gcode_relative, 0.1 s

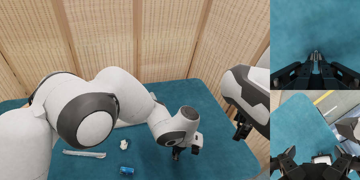R 290 -402 299, -3 -1 -100, -89 45 2, 85. L 329 -231 20, 0 0 -100, -95 31 0, 9. Camera -53 -23 832, 72 -2 -70, -2 -100 1

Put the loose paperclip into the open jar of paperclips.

T2 G91 G1 X1.0 Y0.7 Z3.8 A-0.1 B0.0 C0.0 S0.3
